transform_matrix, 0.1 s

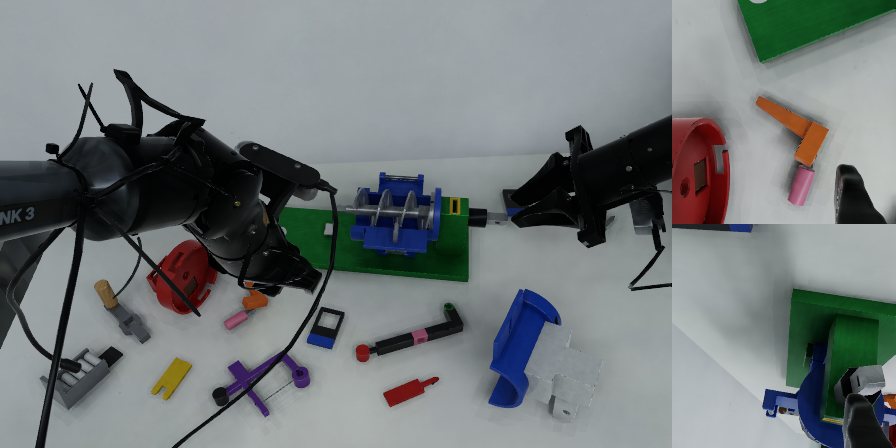R 442 -171 92, 22 70 -68, -98 15 -16, 23. L 359 117 92, 39 -3 -92, -47 -86 -18, 27. Camera -12 20 547, 69 4 -72, 0 -100 -5
right matrix: 0.006 -0.975 0.220 0.442 -0.699 0.153 0.698 -0.171 -0.715 -0.158 -0.681 0.092; gripper: 0.023
left matrix: 0.790 -0.474 0.388 0.359 -0.505 -0.863 -0.025 0.117 0.347 -0.176 -0.921 0.092; gripper: 0.027

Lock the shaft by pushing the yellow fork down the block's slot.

right matrix: 0.007 -0.975 0.221 0.442 -0.699 0.153 0.698 -0.171 -0.715 -0.159 -0.681 0.092
left matrix: 0.830 -0.470 0.299 0.335 -0.490 -0.872 -0.011 0.145 0.266 -0.137 -0.954 0.080; gripper: 0.034
